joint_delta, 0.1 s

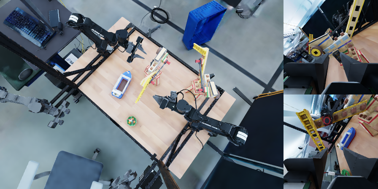R joints 12 53 20 25 0 64, -62 -126 237, -18 97 -14, 45 -4 -89, 40. L joints 27 63 22 36 18 38, 113 115 236, 15 -98 -9, -80 -6 -60, 30. Camera -271 -193 1109, 18 16 -97, 65 -76 0

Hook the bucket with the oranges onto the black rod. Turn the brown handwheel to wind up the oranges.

R540535505511447327501 L589482592338567479501
